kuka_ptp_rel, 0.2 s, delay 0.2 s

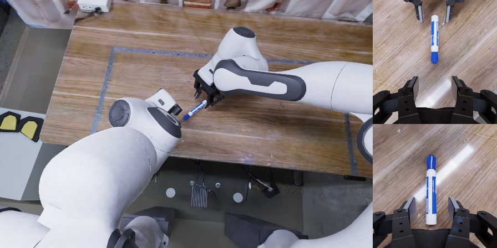R joints -21 54 53 -102 -22 127 -143, 525 79 60, -30 30 -91, 71 71 -1, 45. L joints -23 -5 11 -159 -70 167 54, 418 183 118, 30 -30 -91, -70 -72 1, 45. Camera 148 108 934, 30 3 -95, 9 -100 0

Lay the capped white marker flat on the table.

R: PTP_REL {A1 -0.32, A2 -0.38, A3 0.34, A4 0.21, A5 0.28, A6 -0.63, A7 -0.15}
R: GRIP(44.8)
L: GRIP(45.5)
